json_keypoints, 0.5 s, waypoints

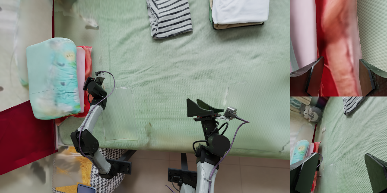R 466 -263 227, 97 21 -12, 2 -55 -83, 87. L 579 444 72, 57 76 -30, -1 -37 -93, 62. Camera 461 -193 855, 4 26 -97, 1 -97 -26
{"right": {"points": [349.2, -287.6, 241.2, 465.0, -233.4, 271.3, 466.6, -292.3, 182.6]}, "left": {"points": [510.6, 352.3, 108.2, 579.1, 428.7, 33.9, 579.5, 458.6, 109.8]}}

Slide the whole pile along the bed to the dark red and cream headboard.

{"right": {"points": [349.2, -286.7, 242.9, 465.6, -233.5, 272.5, 466.2, -292.2, 183.5]}, "left": {"points": [513.1, 369.9, 132.0, 589.3, 444.9, 59.8, 580.8, 478.6, 147.9]}}
